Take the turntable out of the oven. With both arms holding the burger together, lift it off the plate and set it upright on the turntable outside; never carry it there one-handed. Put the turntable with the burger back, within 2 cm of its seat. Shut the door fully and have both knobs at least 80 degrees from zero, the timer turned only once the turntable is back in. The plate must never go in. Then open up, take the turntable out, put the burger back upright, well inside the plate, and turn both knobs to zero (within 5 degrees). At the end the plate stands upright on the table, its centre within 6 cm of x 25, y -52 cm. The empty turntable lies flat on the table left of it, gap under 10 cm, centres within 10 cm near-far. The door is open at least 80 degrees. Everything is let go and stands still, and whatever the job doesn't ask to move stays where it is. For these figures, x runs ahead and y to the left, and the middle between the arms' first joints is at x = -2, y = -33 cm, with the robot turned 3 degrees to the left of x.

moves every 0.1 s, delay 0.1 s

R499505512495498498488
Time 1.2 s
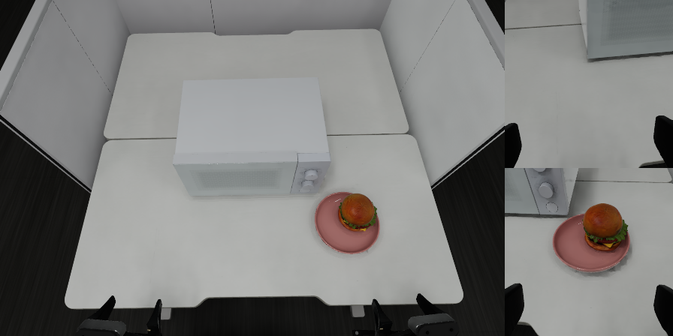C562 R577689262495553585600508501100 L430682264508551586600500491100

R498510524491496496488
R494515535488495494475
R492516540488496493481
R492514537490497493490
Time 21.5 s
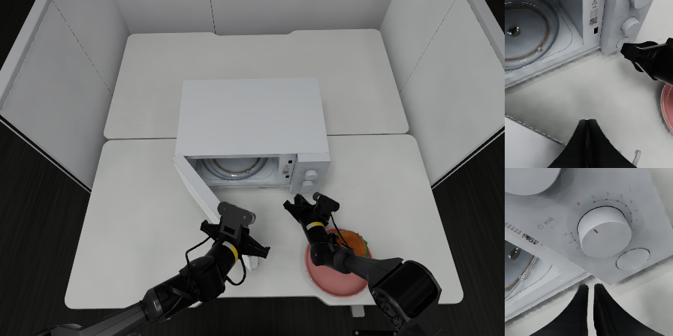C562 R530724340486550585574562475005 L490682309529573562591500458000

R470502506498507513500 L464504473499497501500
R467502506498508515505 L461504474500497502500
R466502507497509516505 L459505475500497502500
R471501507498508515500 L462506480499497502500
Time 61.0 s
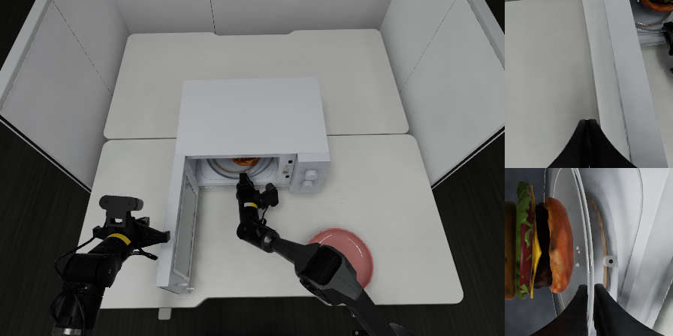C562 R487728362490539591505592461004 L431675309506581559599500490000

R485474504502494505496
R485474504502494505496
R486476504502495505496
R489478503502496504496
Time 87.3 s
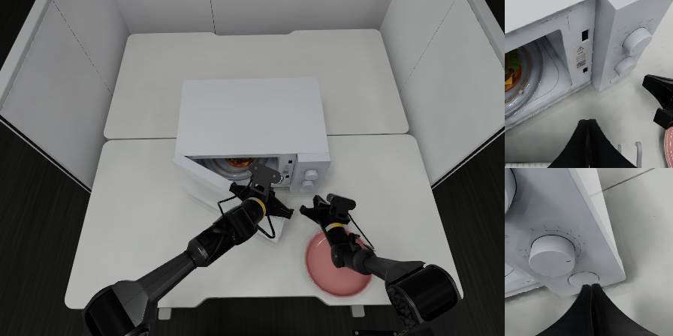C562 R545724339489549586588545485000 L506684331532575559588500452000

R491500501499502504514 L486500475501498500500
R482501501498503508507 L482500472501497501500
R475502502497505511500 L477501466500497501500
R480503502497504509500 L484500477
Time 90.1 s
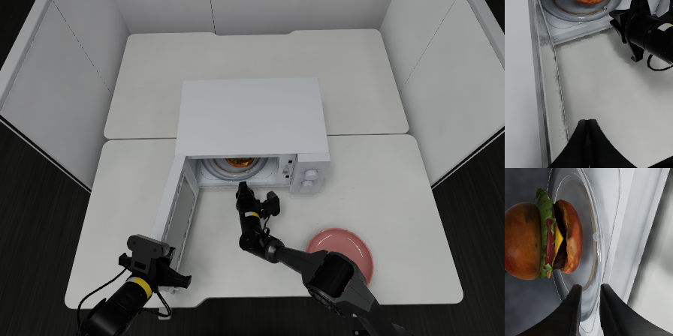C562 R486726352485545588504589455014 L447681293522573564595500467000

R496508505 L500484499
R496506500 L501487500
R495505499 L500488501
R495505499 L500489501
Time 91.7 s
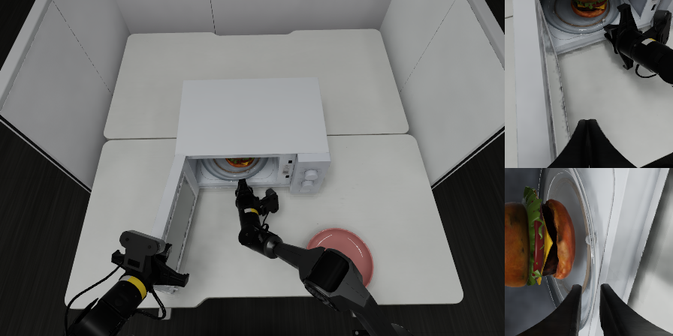C562 R486728355485547587504588453014 L448672292522573565595501468000

hold
R499502504
R498504509
R498507513
R499508515
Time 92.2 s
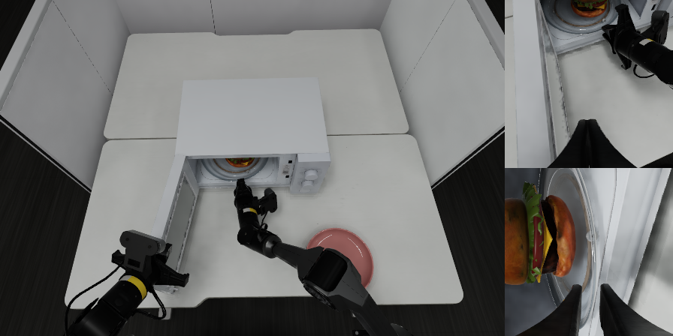C562 R484729355484546587504589454014 L448672292522573565595501468000

R501508516
R502508517
R501505517
R501504518
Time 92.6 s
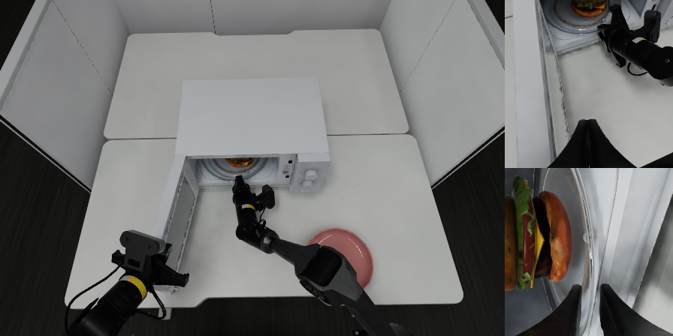C562 R483731359484546587504589454014 L448672292522573565595501468000

R502503513
R503503508
R504503505
R504503504
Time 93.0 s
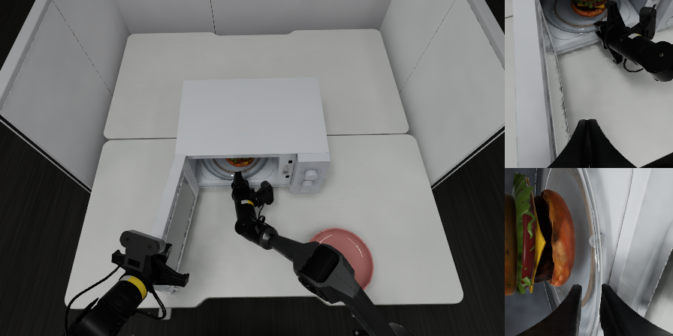C562 R482731362484546587504589454014 L448672292522573565595501468000

R505503504500500500486
R505503504500500500486
R504500504
R504499503
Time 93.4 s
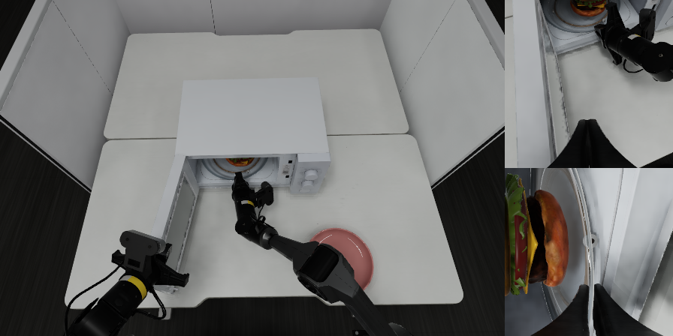C562 R482733362484547587503588453003 L448672292522573565595501468000

R504499503
R504491502502500499497
R503483501504501500497
R503476501505501500497
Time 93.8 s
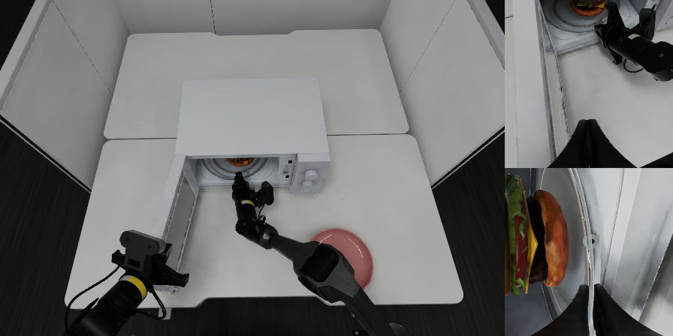C562 R482733362483547587503588453003 L448672292522573565595501468000

R502469500507501500497
R501463500508501500497
R500458500509501501497
R499459501509501501497
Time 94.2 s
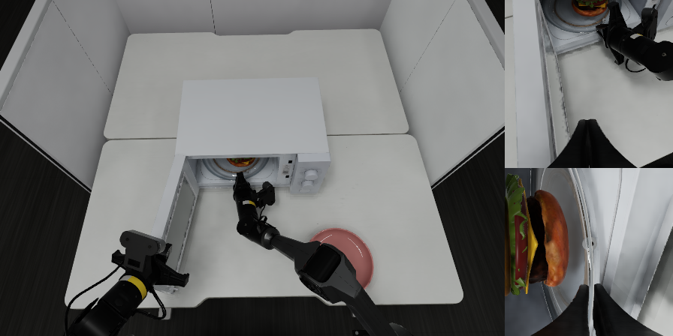C562 R483732362483547586503588452003 L448672292522573565595501468000

R499460502509502501497
R499461504510502501497
R499461504510502501497
R499461504509502501497
R499461504509502501497
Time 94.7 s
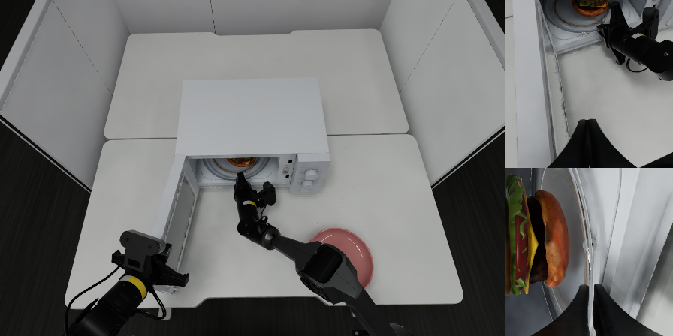C562 R484732361483547586503588452003 L448672292522573565595501468000

R499464503509502501497
R498470503507502503497
R498474503506501503497
R497480503504500503497
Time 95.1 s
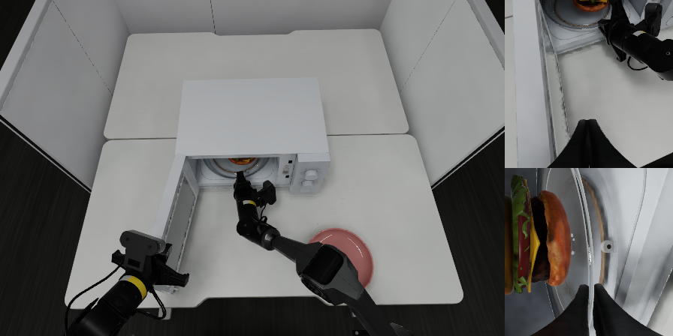C562 R484727362485544589505590456004 L448672292522573565595501468000

R498487502503500503497
R498494501
hold
R499502500
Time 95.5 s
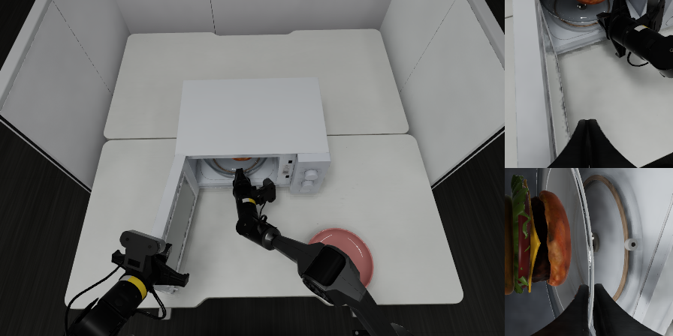C562 R484723362484540590502591459004 L448672292522573565595501468000

hold
hold
R502503488
R505505475
R508506463
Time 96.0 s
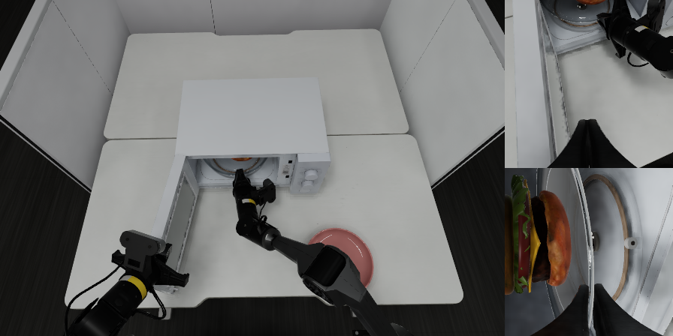C562 R484723361484540590502591460004 L448672292522573565595501468000

R508505457499499500497
R507503467
R507501468
R509501466501500499497
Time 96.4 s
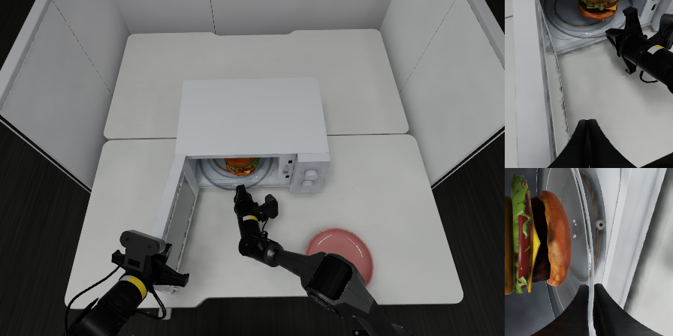C562 R484725348482542589503591458004 L448672292522573565595501468000

R511501464
R511502461501500499497
R511504459501499499497
R512504461
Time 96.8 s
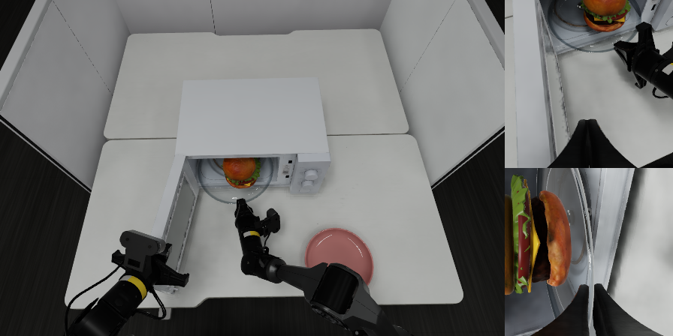C562 R485724336480542589503591458004 L448672292522573565595501468000

R514505460501499499497
R516505460501499499497
R518505463501499499497
R519505463501499498497
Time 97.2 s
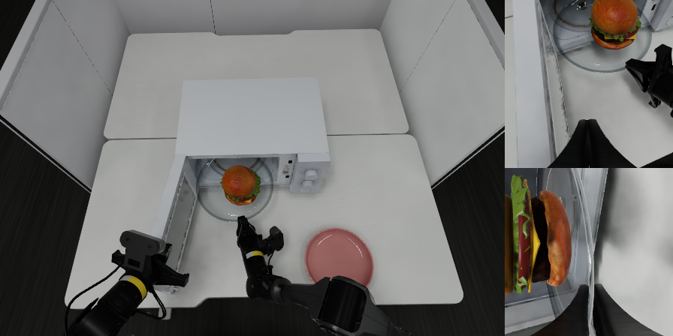C562 R486724322476542587505590458004 L448672292522573565595501468000

R521505462501499498497
R522506464502499498497
R523507463501499498497
R525508463501499497497
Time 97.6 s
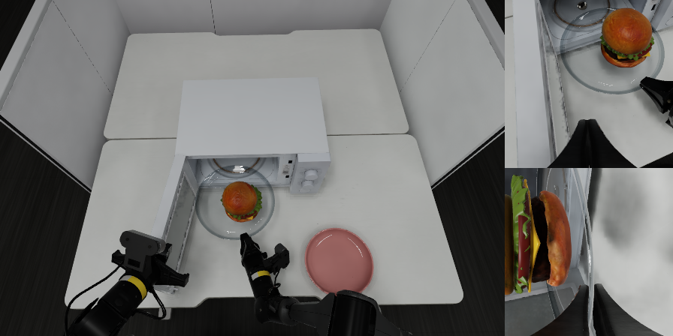C562 R489724308471543586507590457004 L448672292522573565595501468000

R525508466501500497497
R528511466501501497497
R530513467500501496497
R531514471500502496497
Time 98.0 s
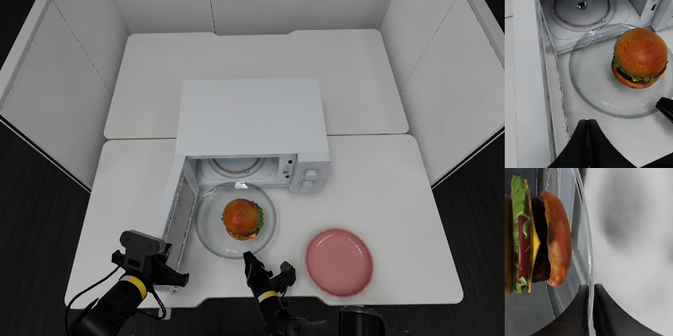C562 R491725295465544583509590457004 L448672292522573565595501468000

R532517472499502495497
R534520472499502495497
R533520478499503494497
R535522478499503494497
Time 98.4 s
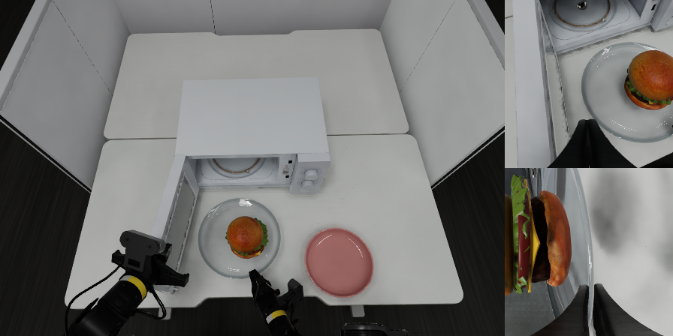C562 R495728283462547580511588453004 L448672292522573565595501468000

R536524479500503493497
R534521485501503494497
R531524495502504493497
R529527502503505493497
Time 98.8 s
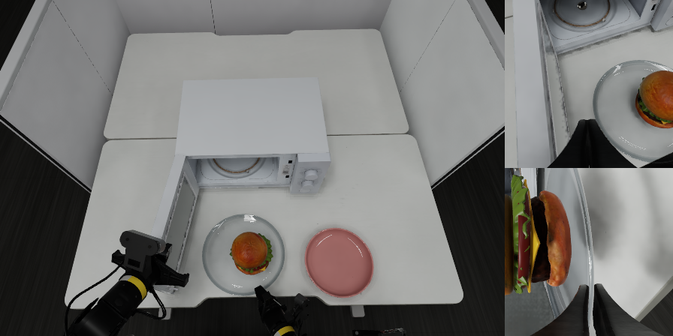C562 R499732273460551576513585449004 L448672292522573565595501468000

R527523507504506493497
R526522509505505493497
R525521510506504493497
R524521510506504493497
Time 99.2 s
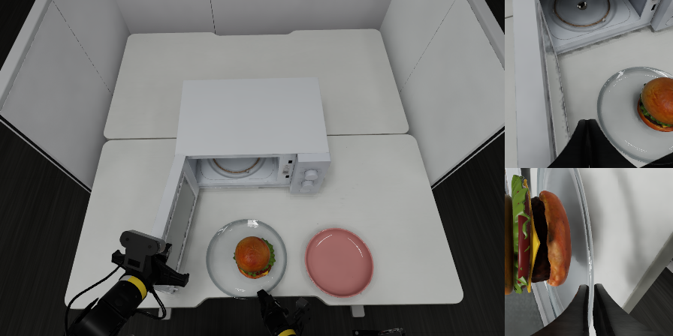C562 R500737272461553576512584447004 L448672292522573565595501468000

R524517511506504494497
R524515511506504494497
R524516510505504493497
R525518510504505492497
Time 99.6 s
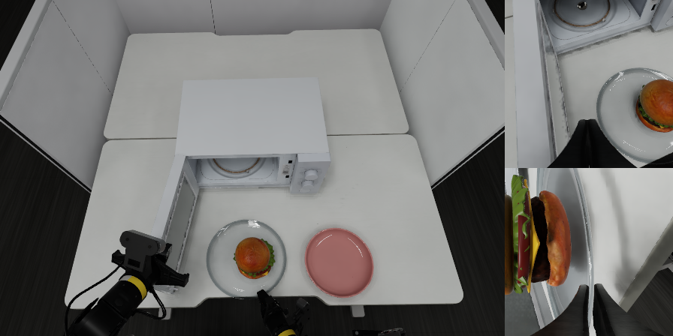C562 R500740272460551576512585449004 L448672292522573565595501468000

R526520509504505492497
R526521509503505493497
R526520509502505493497
R526518508502505493497
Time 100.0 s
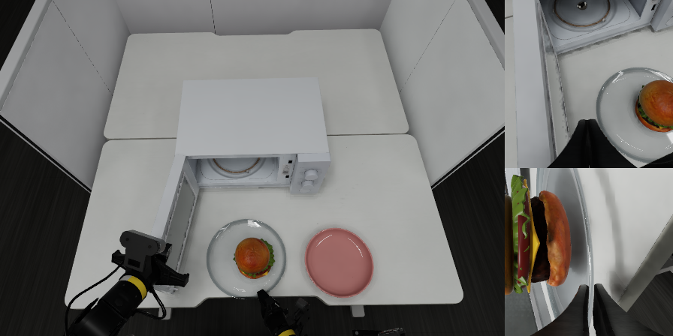C562 R500742272460549578512587452004 L448672292522573565595501468000

R526517508501505492497
R526517508501506492497
R526517508501506492497
R526516508501505492497
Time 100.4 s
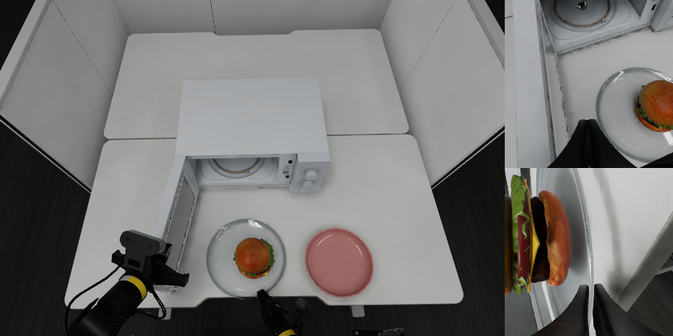C562 R500742272460548578512587452004 L448672292522573565595501468000

R524514507500505493497
R520512506499505494497
R516510505499504496497
R511507503499503497497
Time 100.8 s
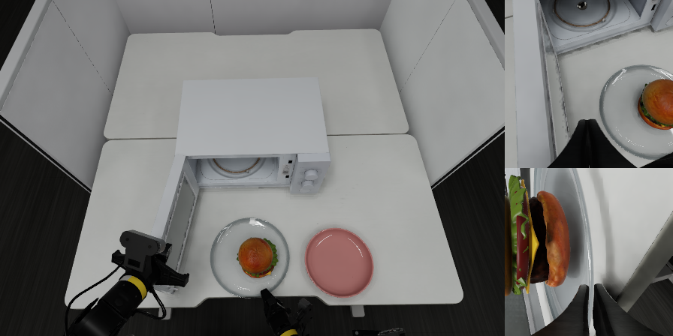C562 R503744273463548579514587454003 L448672292522573565595501468000

R506505501499501498497
R503504500
R501503499
R501503499
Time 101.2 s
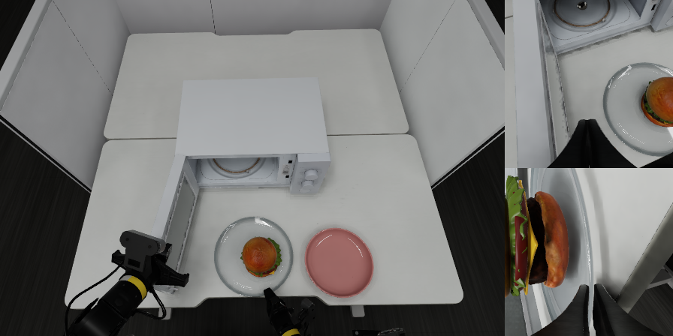C562 R505745274465549580514587453003 L448672292522573565595501468000

R501502499
R501502499
R501502499
R501502499
R501502500
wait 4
R500499500499500499514
R500496499499500499511
R503496493499500499508 L508501502499506502514
R507499485 L517503503498511504510
R511494477 L525508505497518507520
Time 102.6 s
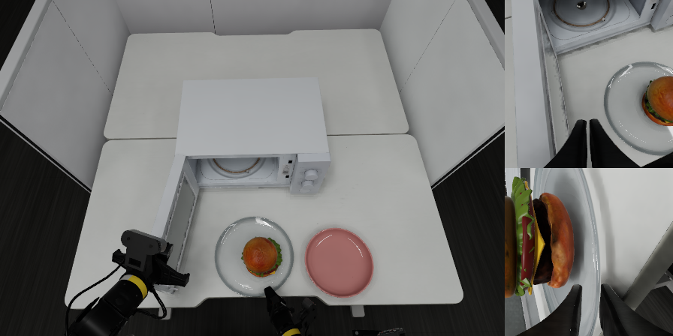C562 R506744274466549580515587454013 L449672293522574564594502465007

R511489471 L530512506496521507513
R507486479491500504510 L531518507495522507521
R503484491485500505510 L530522507495522507515
R501485502479500507516 L527527507494522507522
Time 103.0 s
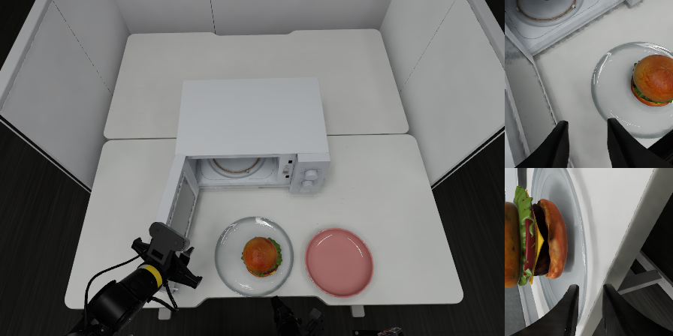C562 R511741267467553578515585449020 L457677294527580554583509445033

R499487508478499507511 L526530507494522507516
R498488511477498508517 L524534506494523506523
R498488513478498509512 L522537506494523506516
R500487515478498509520 L520539505494523505518
